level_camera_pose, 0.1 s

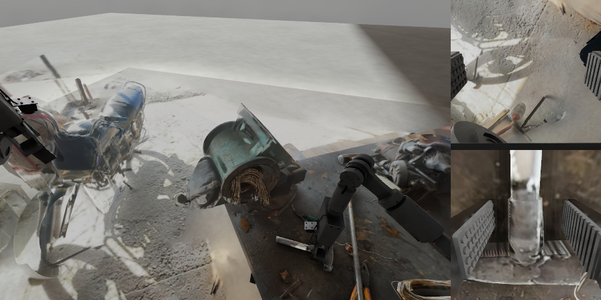R 291 680 355, 0 100 0, 30 0 95, 51. L -406 289 379, 2 96 28, 73 18 -66, 81. Base. Camera 698, 0 61 79, 100 0 0
R573670339500600500530500595051 L399572345502596528573518434081 B500500500

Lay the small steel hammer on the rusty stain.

R573671338499600500530500595052 L399572345501596528573518434081
